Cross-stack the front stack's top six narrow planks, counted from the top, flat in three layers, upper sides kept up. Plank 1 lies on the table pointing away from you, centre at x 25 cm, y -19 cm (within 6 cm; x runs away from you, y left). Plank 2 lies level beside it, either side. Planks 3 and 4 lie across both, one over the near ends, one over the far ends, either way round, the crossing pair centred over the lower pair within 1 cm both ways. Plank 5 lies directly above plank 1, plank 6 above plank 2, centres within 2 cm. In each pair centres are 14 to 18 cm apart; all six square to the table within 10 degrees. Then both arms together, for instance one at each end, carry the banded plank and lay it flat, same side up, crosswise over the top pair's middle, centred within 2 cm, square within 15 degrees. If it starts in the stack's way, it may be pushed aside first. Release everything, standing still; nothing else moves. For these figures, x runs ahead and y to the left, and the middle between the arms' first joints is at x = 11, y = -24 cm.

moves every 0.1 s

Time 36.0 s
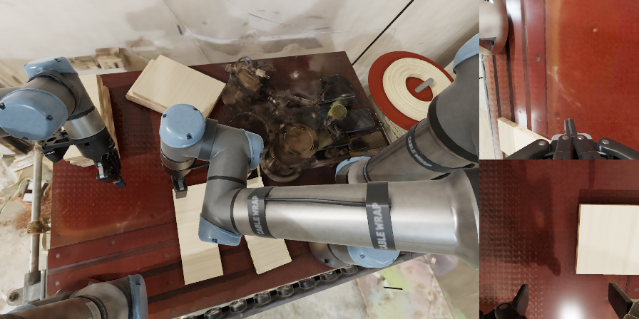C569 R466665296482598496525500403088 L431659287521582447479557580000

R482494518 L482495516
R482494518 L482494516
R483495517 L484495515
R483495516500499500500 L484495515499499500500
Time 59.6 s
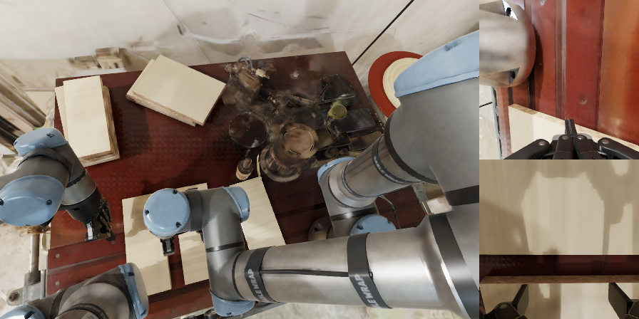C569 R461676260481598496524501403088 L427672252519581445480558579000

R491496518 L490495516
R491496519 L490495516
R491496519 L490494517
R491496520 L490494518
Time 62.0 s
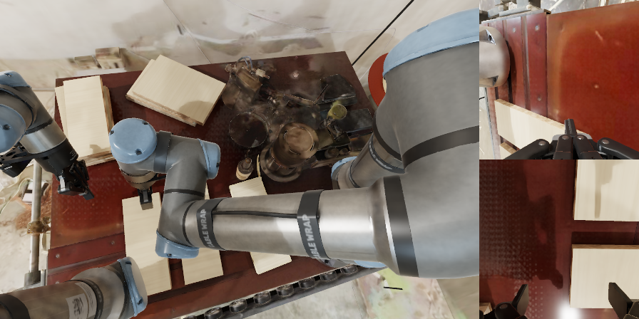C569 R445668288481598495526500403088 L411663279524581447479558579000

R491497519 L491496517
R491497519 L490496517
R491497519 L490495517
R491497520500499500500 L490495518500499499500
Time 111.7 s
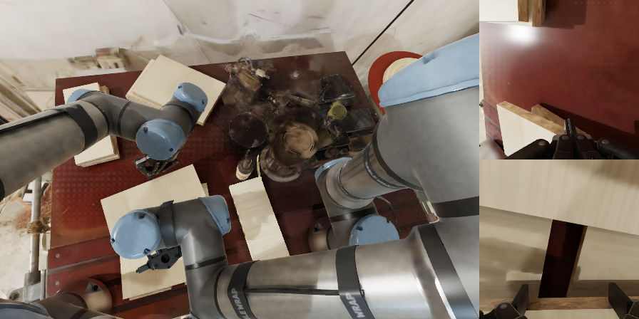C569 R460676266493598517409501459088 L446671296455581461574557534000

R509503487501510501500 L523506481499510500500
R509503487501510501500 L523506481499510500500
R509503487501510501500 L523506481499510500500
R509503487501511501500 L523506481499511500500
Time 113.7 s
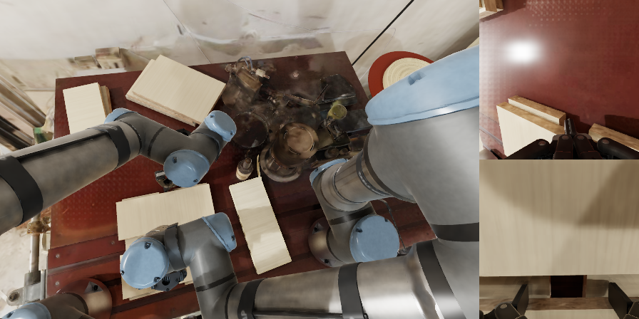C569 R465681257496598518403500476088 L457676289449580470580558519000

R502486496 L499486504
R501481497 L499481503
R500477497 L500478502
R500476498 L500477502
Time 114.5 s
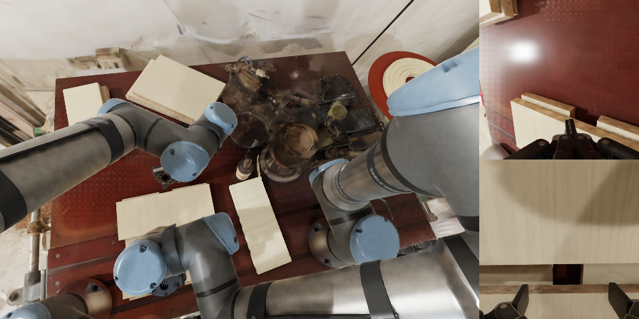C569 R466674256496598519403500476088 L457669290449580469580558519000

R499497499 L499497501
R499498499
hold
hold
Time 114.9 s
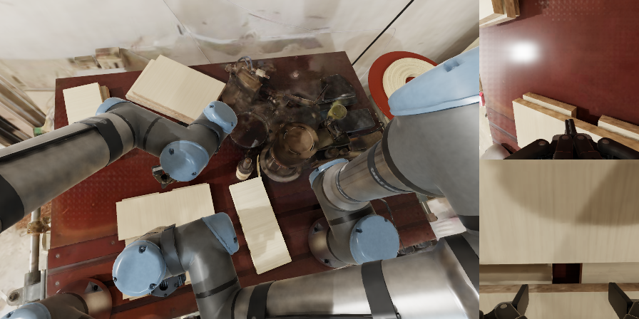C569 R465674256496598519403500476088 L457669290449580470580558519000

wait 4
R499499504500497500500 L496500503501497500500
R497499508500495500500 L491499506501495500500
R494498512500493500500 L486499509501493500500
R493498515500491500500 L483498510500491500500
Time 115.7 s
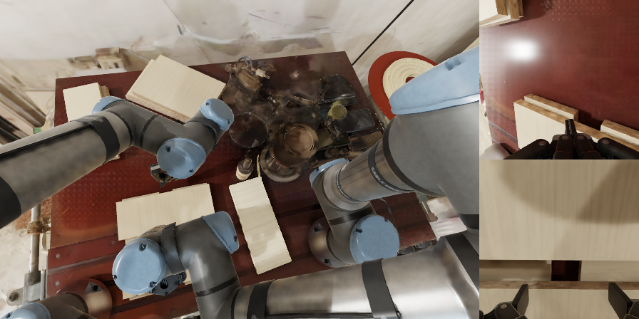C569 R465673257495598518404500473088 L455669292450581469579557522000

R492497517500491500500 L481497512500490500500
R491498517500490500500 L480497512500490500500
R492498516500491500500 L482497511500491500500
R492498516500491500500 L481498511500491500500
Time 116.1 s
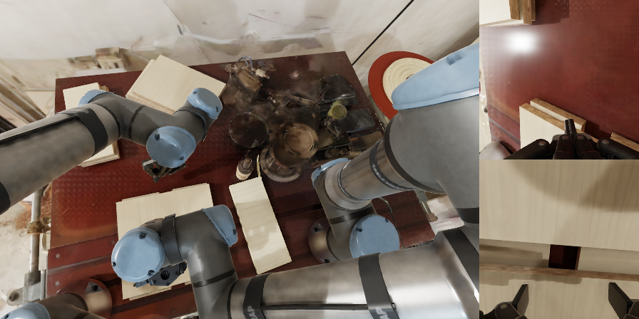C569 R463672261493598518406500465088 L450668295453581465577557528000

R492498517500490500500 L481498511500491500500
R492498517500490500500 L480498512500490500500
R491498518500490499500 L480497512500490500500
R491498518500490499500 L480497512500490500500
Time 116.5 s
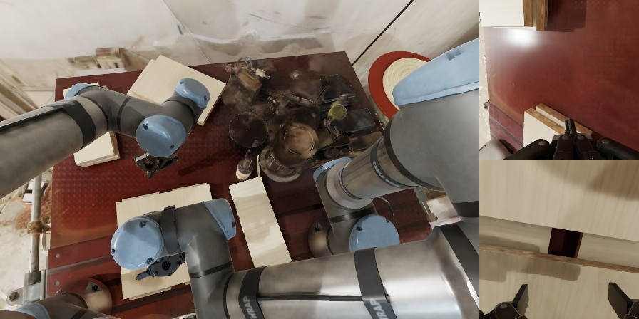C569 R461671265492598517409500458088 L446667297455581462575557534000

R491498518500490499500 L480497512500490500500
R492499516500491500500 L482498510500491500500
R492499517500491500500 L482498510500491500500
R492499517500490500500 L482498510500490501500
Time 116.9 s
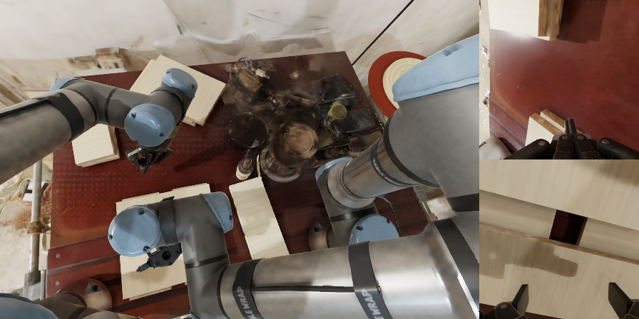C569 R459671268491598517413500451088 L441666300459581458572557540000

R491499518500490500500 L481498511500490501500
R491499519500489500500 L480498511500490501500
R491498520499489500500 L479498511500490500500
R491498520499489500500 L479497511500489500500
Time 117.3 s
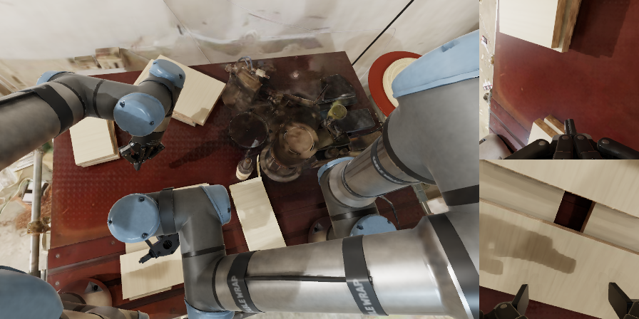C569 R456670273489598516418500443088 L436666303462581455568558546000

R492499517500491500500 L483498509500491500500
R492499517500491500500 L483498509500491500500
R491499517500491499500 L483498510500491500500
R491499519500490499500 L481498510500490500500
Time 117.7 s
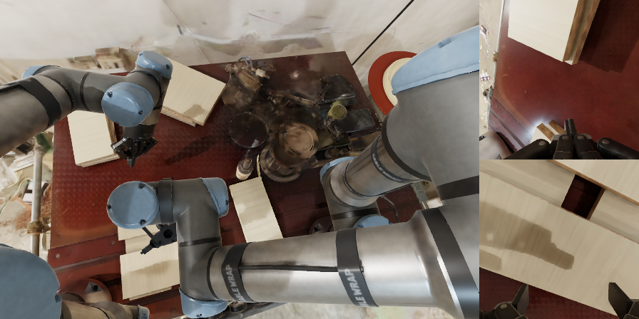C569 R454670277488598515422500437088 L432665305465581453564557551000

R490499520500490499500 L480498511500490500500
R490499521500489500500 L479498511500489500500
R490499521500489500500 L479498511500489500500
R492499517500492500500 L484498508500491500500
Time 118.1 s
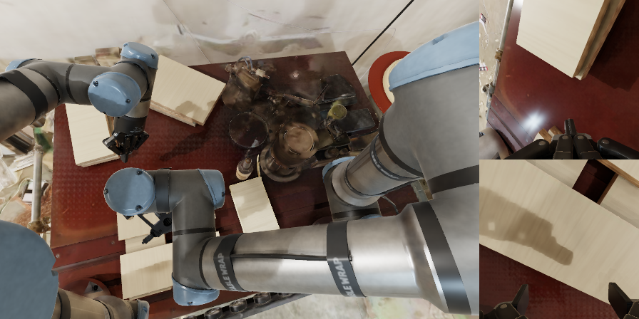C569 R452669281487598514428500430088 L427664308469581450559557557000

R492499517500491500500 L484498508500491501500
R491499518500491500500 L484498508500491501500
R490499520500490500500 L482498509500491501500
R490499521500489500500 L480498510500490500500
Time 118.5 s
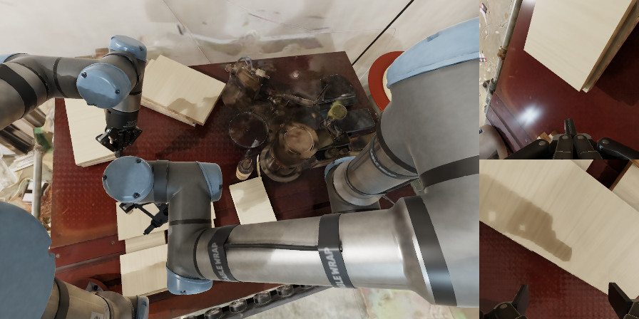C569 R450668285486598513434500425088 L423664310473581448554558561000

R489499522500489499500 L480498511500489500500
R489499522500489499500 L480498511500489500500
R489499522499489499500 L480498510500489500500
R489499522499489499500 L480499510500489500500
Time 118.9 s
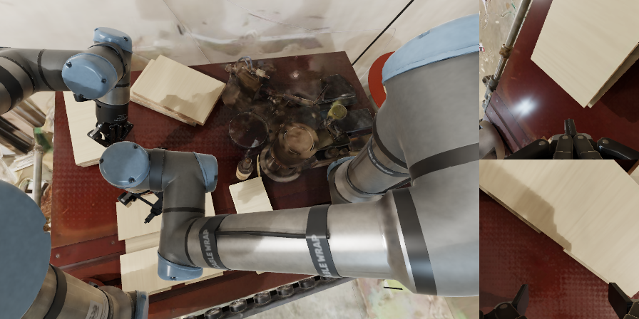C569 R447668290485598511441500419088 L418663312477581446549557566000

R489500522499489500500 L480499510500489500500
R489500522500489500500 L481499510500489500500
R489500523500489500500 L481499510500489501500
R489499523500489500500 L481498510500489501500
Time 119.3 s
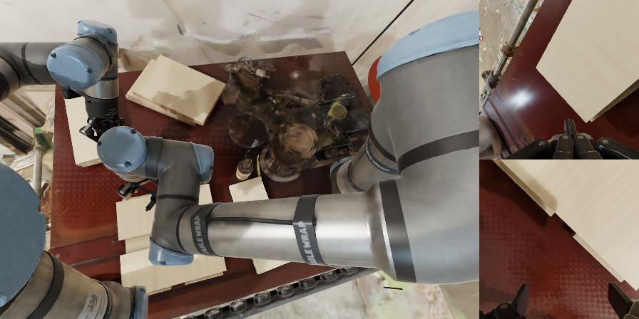C569 R444667295484598510448500414088 L413663315482581445542557570000

R491500518500491500500 L485499507500492501500
R491500518500492500500 L485499507500492500500
R491500518500491499500 L485499507500492500500
R490500520500491499500 L484499508500491500500
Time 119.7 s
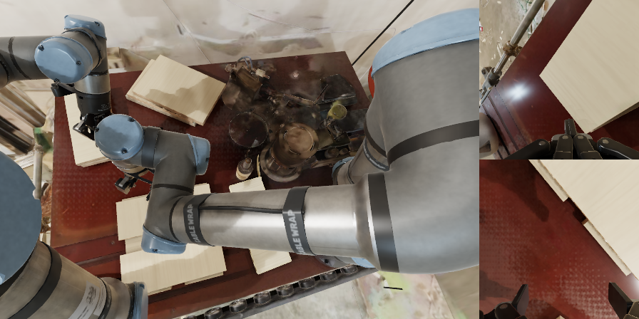C569 R442667300483598508455500411088 L409662317485581444537557573000

R489500521500490499500 L483499508500490500500
R489500522500490499500 L483499509500489500500
R489500522500489500500 L482499509500489500500
R491501519500491500500 L485499507500491500500
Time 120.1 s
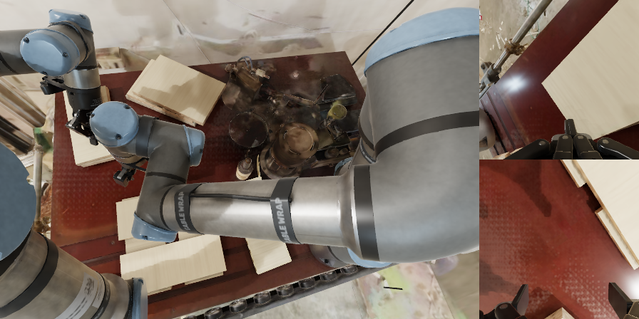C569 R439666304483598507462500408088 L406662319490581443531557576000

R491501519500491500500 L485499507500491500500
R490501519500491500500 L486499507500491500500
R489501520500491499500 L485499507500491500500
R488501521500490499500 L484499508500490500500
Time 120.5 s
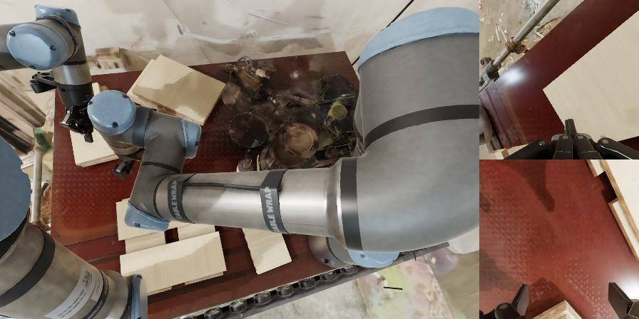C569 R436666309483598506470500405088 L402662320494582442525557578000

R488501522500490499500 L484499508500490501500
R488501522500490499500 L484499508500490501500
R490501520499491500500 L486500507500491501500
R490501520499491500500 L486500507499491500500
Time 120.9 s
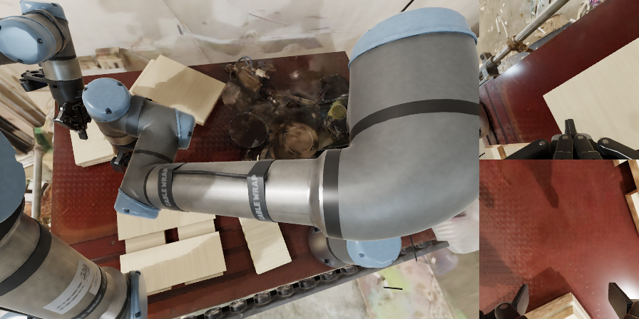C569 R433666314482598504478500402088 L398661322498582442518557580000

R490501520499491500500 L486500507499491500500
R489501520500490500500 L486500508499491500500
R488501521500490499500 L485500508500490500500
R488501521500490499500 L485500508500490500500
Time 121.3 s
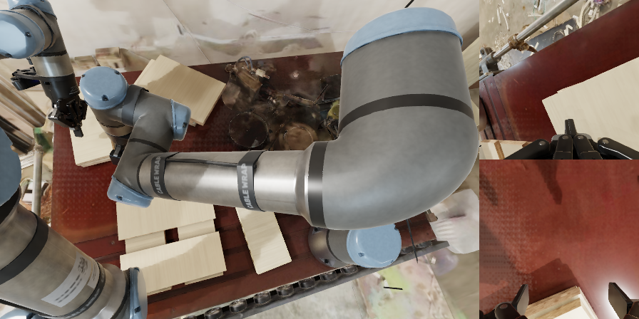C569 R430666318482598503486500401088 L394661324503581442512557581000

R487501522500490499500 L485499508500490500500
R488501520500491500500 L486499507500491500500
R488501520500491500500 L486500507500491500500
R488501520500491500500 L487500507500491500500
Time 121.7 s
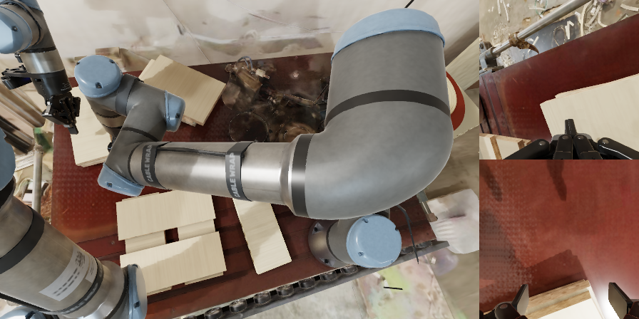C569 R427665323482598501494500400088 L391661326507582443505557582000

R488501521500490500500 L487500507500491500500
R488502521500490499500 L486500507500490500500
R488502522500490499500 L486500507499490500500
R487502522500490499500 L486500507499490500500
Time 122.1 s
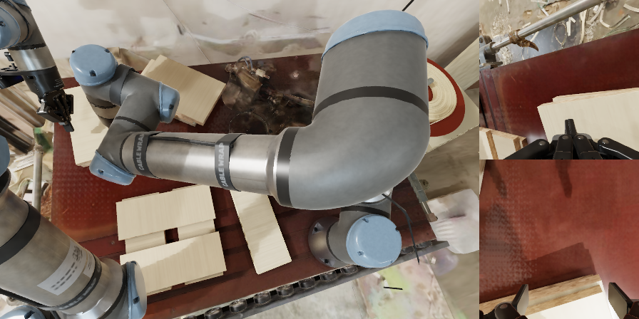C569 R424665327482598500501500400088 L388661327511582443500557582000

R488502521500491499500 L487500507499491501500
R487502521500491500500 L487500507500491501500
R487502521500491500500 L487500507500491501500
R487502521499490500500 L487500508500491500500
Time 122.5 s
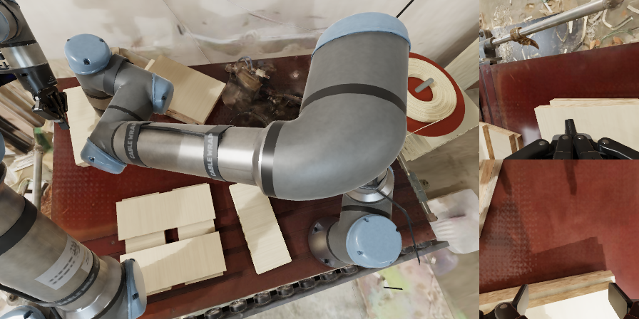C569 R421665332482598499508501400088 L384660329514582444493557582000

R487501521499490500500 L487500508500490500500
R487501521499490499500 L488500508500490500500
R487502520500490499500 L488500507500490500500
R488502520500491499500 L489500507499491500500
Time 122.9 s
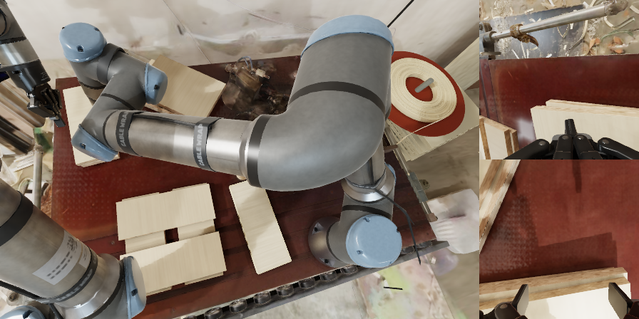C569 R417665337483598497518500402088 L381660331519582446486557581000

R490502516500493500500 L491500505499493500500
R491502515500493500500 L491500505499493500500
R491502514500494500500 L492500505500494500500
R492502513500494500500 L493501505500494500500
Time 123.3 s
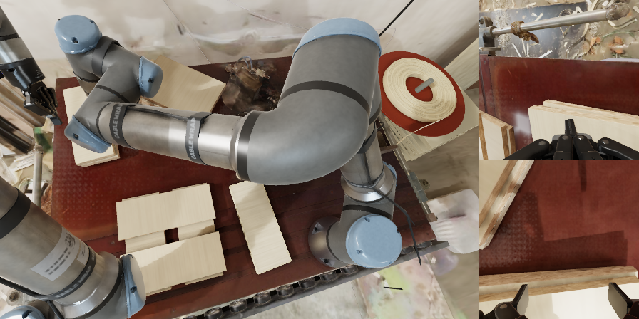C569 R415665340483598496523500403088 L379660332522582447481557580000

R492502513500494499500 L493501504500494500500
R493502512500495499500 L494501504500495500500
R493502511500495499500 L494501504500495500500
R494503510500496500500 L495500503500496500500
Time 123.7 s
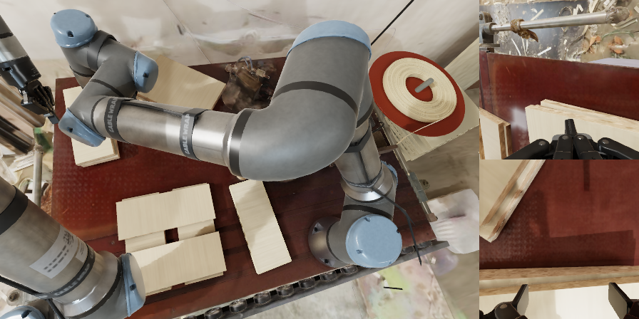C569 R412665343483598496527500404088 L377660333524582448478557579000

R495503509500496500500 L495500503499496500500
R496503508499496500500 L496500503499496500500
R496503508499497500500 L496500502499497500500
R497502507499497500500 L497501502500497500500
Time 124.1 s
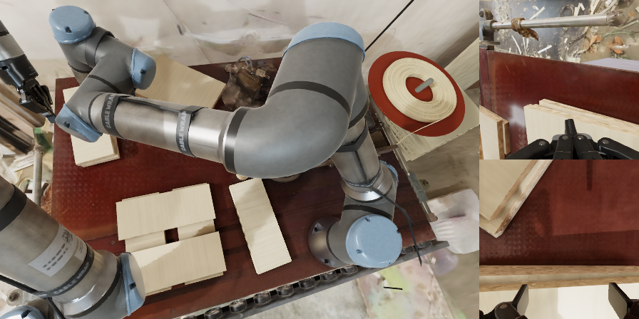C569 R411665345483598495531500405088 L376660334526582448475557578000

R497502507 L497501502
R497502506500498499500 L498501502500498500500
R498503506 L498501502
R498503505500498499500 L498501502500498500500
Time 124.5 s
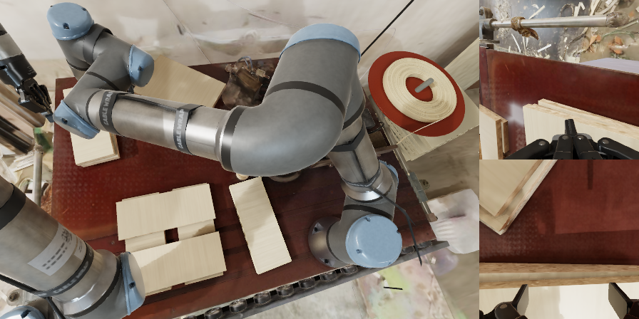C569 R410665346483598494533500405088 L375660335526582449474557578000

R498503505 L498501502
R498503505 L498501501500498500500
R498502505500498500500 L498501501
R499502505 L498500501499498500500
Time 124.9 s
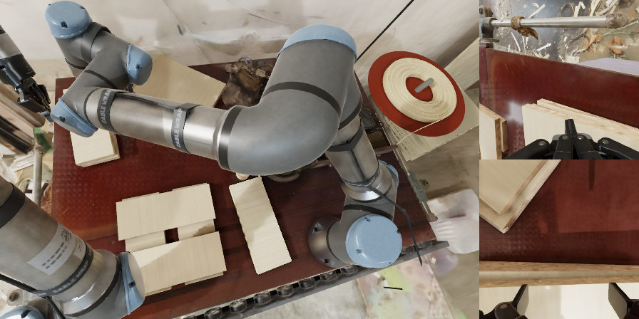C569 R409665347484599494534500406088 L375660335527582449473557578000

R499502504 L498500501
R499503504500498500500 L499500501499498500500
R499503504 L499501501
R499503504 L499501501500498499500
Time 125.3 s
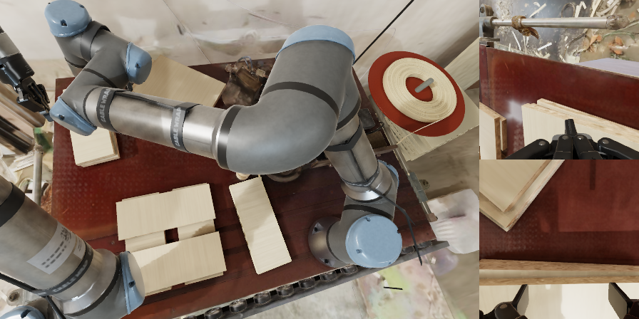C569 R409665348483598494535500406088 L374660335528582449471557577000

R499503504500498500500 L499501501
R499503504
R500503503
R500503502
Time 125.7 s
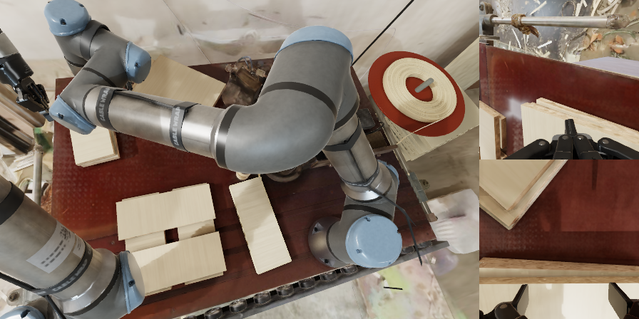C569 R408665349483598494536501407088 L374660335529582450471557576000

R501502502
R501502502
R501502501
R501502501
hold
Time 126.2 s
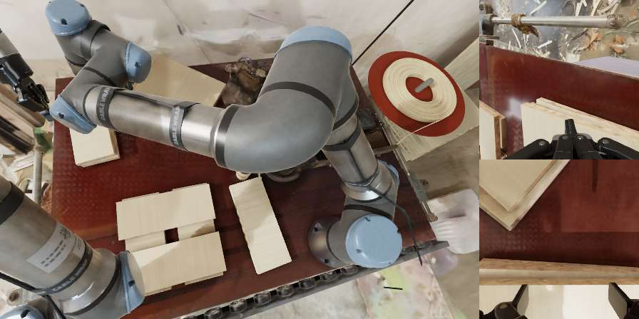C569 R408665349484598494537501407088 L374660335529582450471557576000

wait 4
R499506499 L500506501
R499512499 L501512501
R499517499 L502518501
R499520499 L502521501
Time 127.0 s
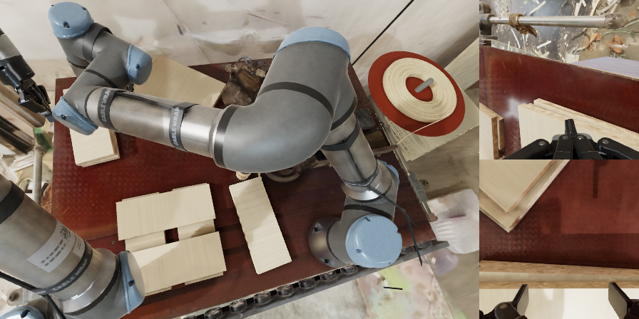C569 R408667349484598494537500407088 L374662336529582450471557577000

R499522499 L503523501
R499524499 L502524501
R498524499 L502524501
R498523499 L502523500
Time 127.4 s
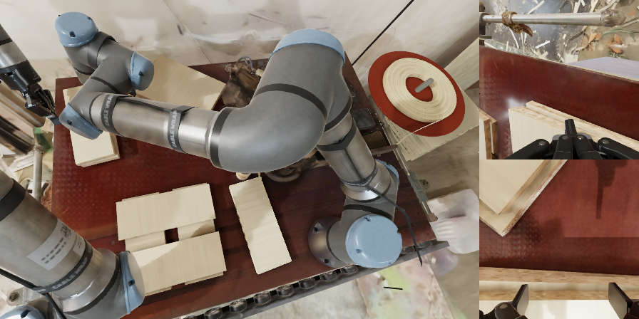C569 R408673349484598494537500407088 L374668336529582450471557577000

R499518499 L502518500
R499516498 L502516500
R499514498 L502514500
R498511498 L502511500
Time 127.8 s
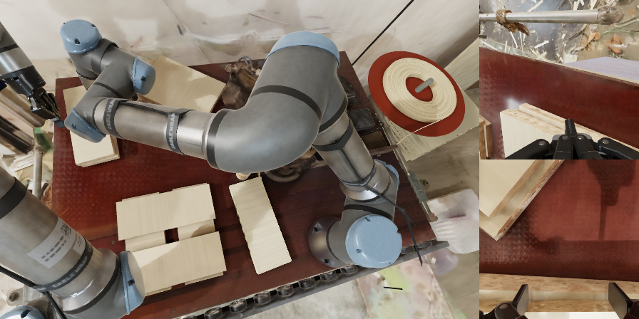C569 R408676349484598494537500407088 L374671336529582450471557577000

R498508498 L502508501
R497505498 L503505501
R497502498 L503503501
R496501498 L504502501
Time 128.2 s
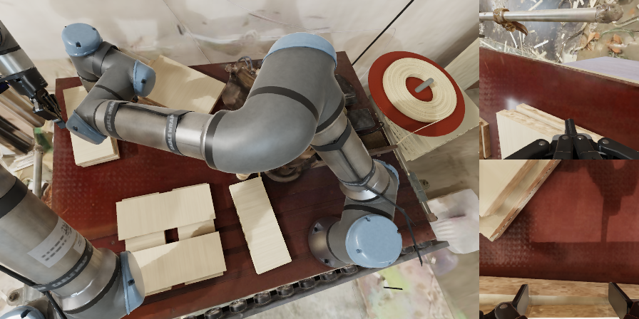C569 R408678349484598494537500407088 L375673336529582450471557577000

R496500498 L504501501
R495499497 L505501501
R495500497 L505501502
R494499496 L506501502
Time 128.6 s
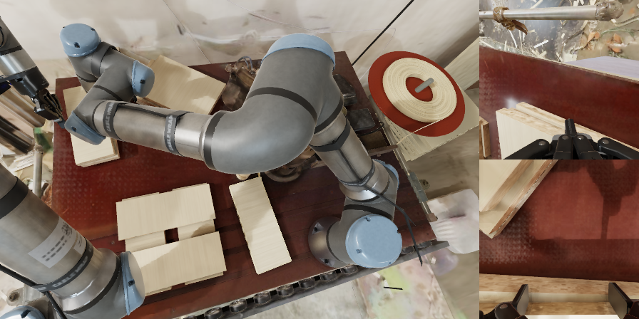C569 R407678349484598494537500407088 L376673336529582450471557577000

R493497495 L507501502
R494497496 L506501502
R494497495 L506500502
R493496495 L506500502
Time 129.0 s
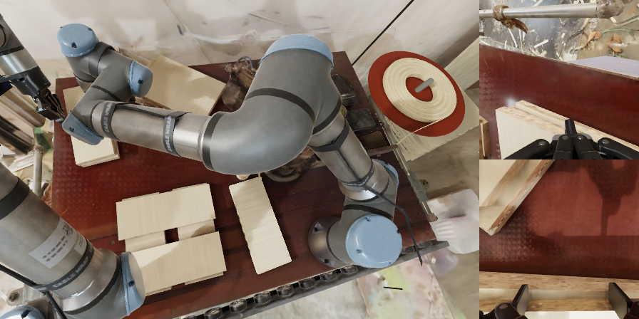C569 R406678348484599494536500407088 L376673337529582450471557577000

R493493495 L506497501
R493490495 L506494501
R494484495 L506488501
R493478495 L505482501
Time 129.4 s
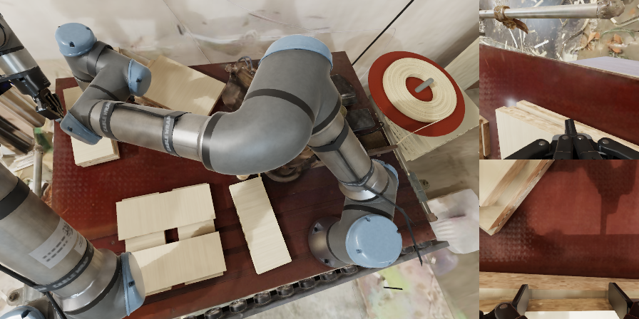C569 R406678348485599494536500407088 L376673337528582450470557576000

R493477495 L505481502
R493479496 L505485502
R493484496 L505490502
R493488496 L505494502
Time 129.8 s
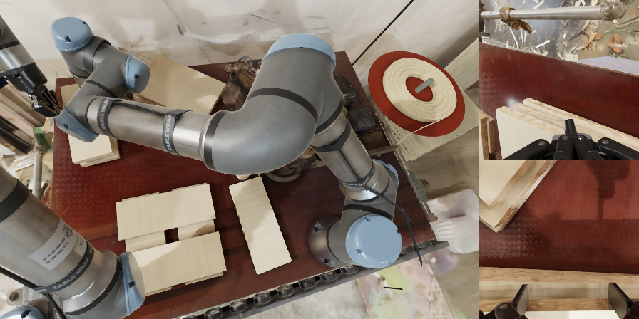C569 R406675348485599494536500407088 L376669337528582450470557576000

R493490495 L505496502
R493492495 L505497502
R493492495 L505497502
R493492495 L505498502
R493492495 L505498502
R493493495 L505498502
R493493495 L505498502
R493493495 L505498502
R493493495 L505498502
R493493495 L505498502
R493493495 L505498502
R498492491500500501500 L510498498
R502492487 L514498494
R507492483 L518498490
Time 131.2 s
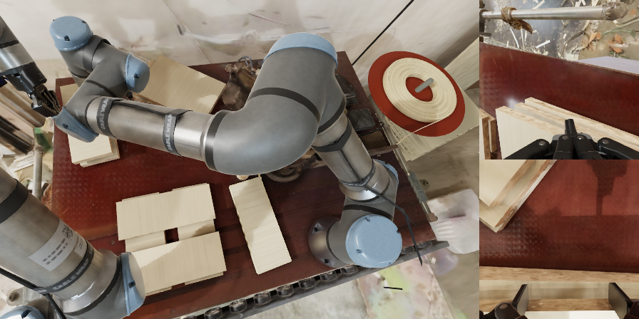C569 R407674348485599494536500407088 L377668336528582450470557576000

R510493481 L521498487
R511493480 L523498486
R510493481 L522498487500501500500
R510493481500501502500 L522498487
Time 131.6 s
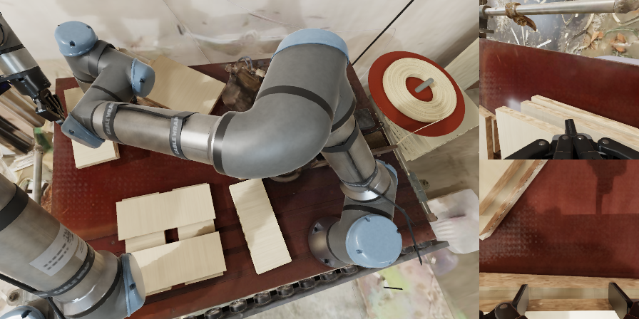C569 R410674344486599494536499407088 L380668333528582449471557576000

R511493481 L522498487
R511493480 L522498486
R511493479 L523499485
R512493479 L523499485
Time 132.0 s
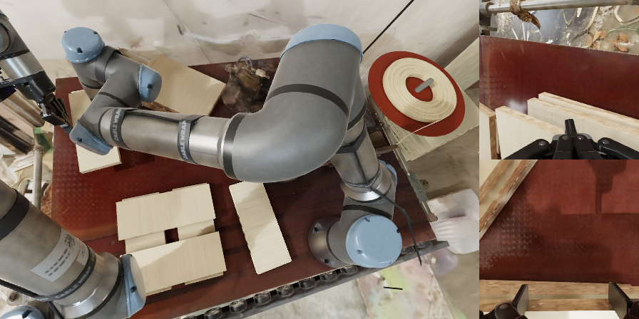C569 R415673340486599494534499406088 L385668329527582449471557577000

R510493481 L522499487
R511493481 L522499487
R511492481 L522498487501501499500
R511492480 L522498486
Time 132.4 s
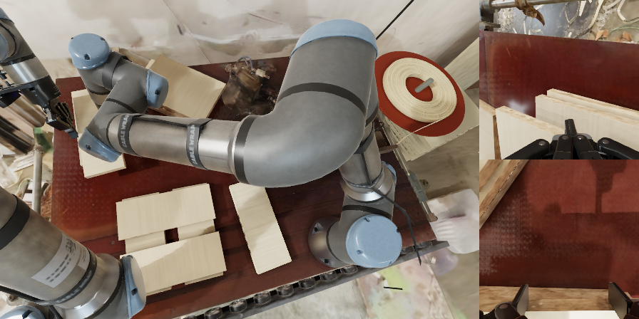C569 R419673336486599494534499406088 L389668325527582449471557577000

R512493480500500502500 L523498485
R512493479 L523498485
R510493481 L521499487
R511493481 L521499487
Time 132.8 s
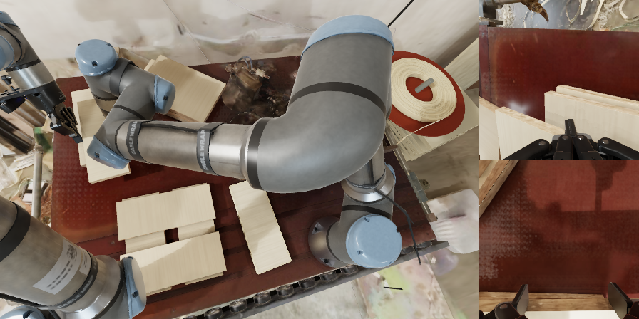C569 R423673332485599494534499406088 L393667322526582449472557577000

R511493481500501502500 L522499487
R511493481 L522499486
R512494480 L523499486500500499500
R512494480 L523498485
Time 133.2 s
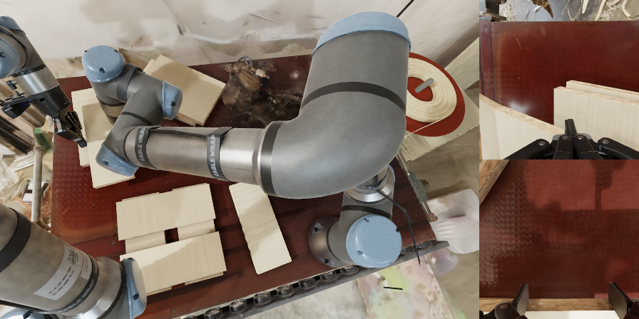C569 R427673329485599494533499406088 L397667318526582449472557577000

R510494481 L521498487
R511494481 L521498486500501499500
R511494481 L522499486
R512494481 L522499486
